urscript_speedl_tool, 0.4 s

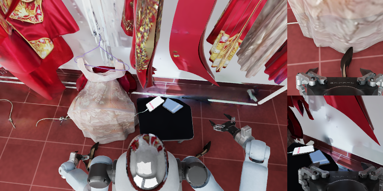R 449 1024 311, -32 58 75, 92 -1 40, 104. L -544 1543 148, 4 89 46, 98 5 -20, 104. Camera 1747, -1 91 41, 100 1 0

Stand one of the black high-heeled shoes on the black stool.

speedl(in_tool([0.000, 0.000, 0.000, 0.00, 0.00, 0.00]), a=5) # right
rq_move(0) # right
speedl(in_tool([-0.149, 0.048, 0.151, -0.01, -0.43, 0.51]), a=5) # left
rq_move(0) # left
